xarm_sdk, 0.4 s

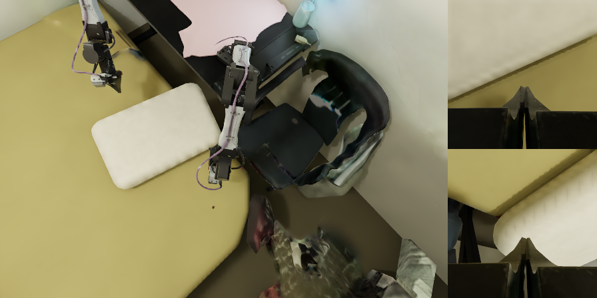R -343 -526 148, -15 23 -96, -59 76 27, 0. L -414 3 193, -45 -52 -73, -70 71 -7, 0. Camera -538 -662 1111, 25 11 -96, 65 -76 8
right.set_servo_cartesian([-342.7, -526.4, 148.2, 164.2, 1.5, -142.5])
right.set_gripper_position(0)
left.set_servo_cartesian([-414.5, 3.1, 192.7, -174.2, -43.0, -139.1])
left.set_gripper_position(0)

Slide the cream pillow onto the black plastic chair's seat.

left.set_servo_cartesian([-425.2, 23.3, 148.4, -178.5, -40.2, -141.5])
